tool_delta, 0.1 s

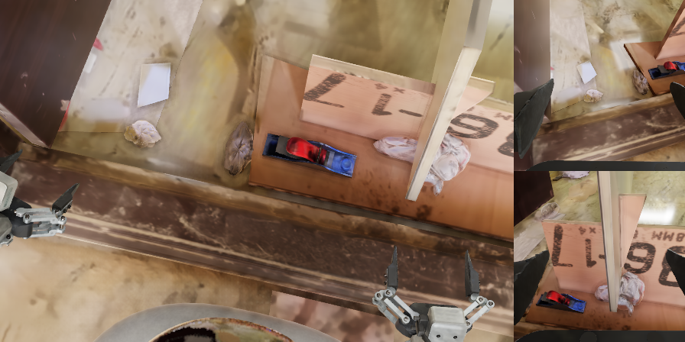R 231 1048 126, 7 25 97, 100 2 -7, 92. L -286 1065 241, 40 60 69, 88 -4 -48, 92. Camera 1477, 0 98 22, 100 0 0

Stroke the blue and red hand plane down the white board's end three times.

R494497506502497497493
